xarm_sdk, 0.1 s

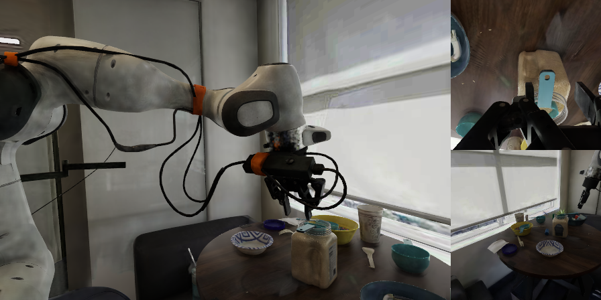R 566 -105 212, 27 12 -96, -40 92 0, 50. Camera 156 -546 398, 45 89 -5, 89 -45 -3
arm.set_servo_cartesian([565.8, -105.5, 212.4, 179.9, 17.2, -156.7])
arm.set_gripper_position(481)

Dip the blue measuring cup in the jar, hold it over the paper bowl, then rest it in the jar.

finish()
